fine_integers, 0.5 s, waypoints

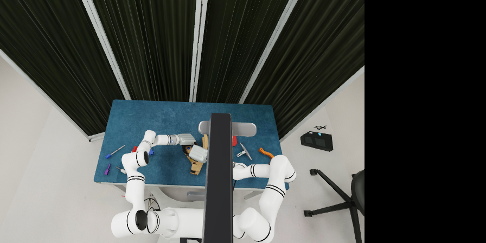R 362 -24 105, -1 1 -100, 39 92 1, 41, tips -10 71 133, -8 133 140, -15 90 84, -33 89 79, -52 94 76. L 415 7 83, -50 -25 -83, 54 -84 -7, 36, tips -7 65 136, -5 122 143, 5 84 86, 23 85 82, 42 91 79. Camera -11 51 1268, 48 1 -88, 4 -100 1
36227,-2435,10459,-6244,-30622,-139,4115,-953,7093,13330,-827,13334,13991,-1471,8971,8423,-3254,8915,7933,-5166,9431,7635,41450,700,8305,27870,8556,-8772,3563,-718,6458,13576,-525,12218,14312,547,8358,8641,2333,8482,8179,4185,9132,7908

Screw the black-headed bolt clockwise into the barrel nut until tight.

36329,-2796,10392,-386,-31371,62,4841,-956,7172,13316,-825,13265,13978,-1471,8971,8422,-3255,8915,7938,-5166,9431,7634,41453,700,8286,27870,8554,-8776,0,-714,6422,13582,-522,12169,14298,551,8357,8657,2336,8481,8188,4185,9132,7908
